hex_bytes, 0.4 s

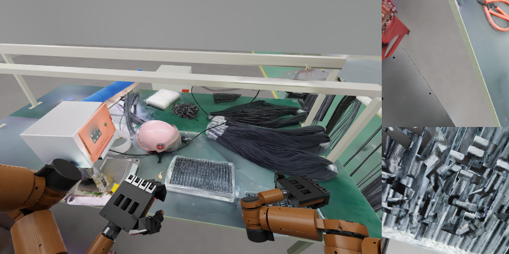R 503 758 394, 13 99 -4, -92 14 36, 41, tips -95 -77 146, -98 -117 150, -74 -135 149, -38 -91 42, -19 -109 35. L -118 628 301, 37 92 17, -17 -11 98, 41, tips -94 77 146, -98 118 149, -73 135 148, -37 90 43, -19 109 34. Base. Head 0 39. Camera 787, 0 63 78, 100 0 0

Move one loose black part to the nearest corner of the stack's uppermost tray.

801812850800800800BAF800800800800800800800800800800800800800800800800800800800800800BC8800800800800800800800800800800800800800800800800800800800800
